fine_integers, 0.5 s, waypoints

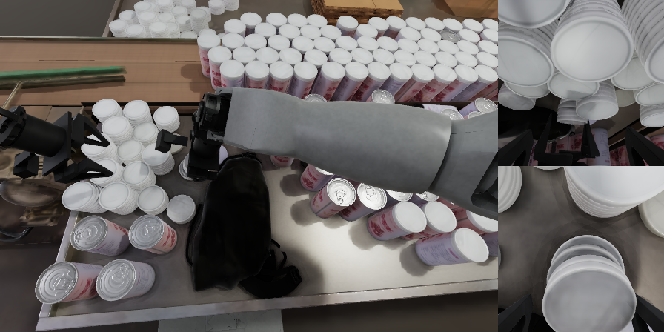R 531 21 33, 1 32 -95, 100 -5 -1, 78. L 510 202 125, 12 -46 -88, 97 25 0, 76. Camera 259 -60 550, 45 -9 -89, -8 -100 6
53117,2087,3338,-20922,-19946,-3357,7824,51040,20242,12468,16671,21521,-4158,7614

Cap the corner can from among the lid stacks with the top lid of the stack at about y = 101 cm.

53506,2266,3831,-20840,-20029,-3551,7842,51035,20251,12478,16667,21540,-4148,7677
